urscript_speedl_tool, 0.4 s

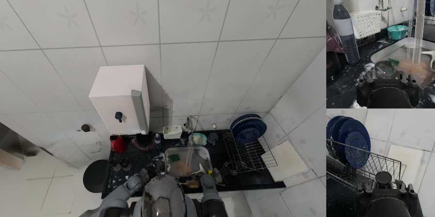R 563 1187 405, 91 0 41, 40 -24 -88, 67. L -55 1272 449, 60 47 65, 73 1 -68, 62. Camera 1326, -2 77 64, 100 2 0

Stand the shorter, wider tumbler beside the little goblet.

speedl(in_tool([0.001, 0.002, 0.000, -0.01, 0.01, 0.00]), a=5) # right
rq_move(220) # right
speedl(in_tool([-0.002, -0.001, -0.006, -0.01, 0.00, -0.02]), a=5) # left
rq_move(57) # left
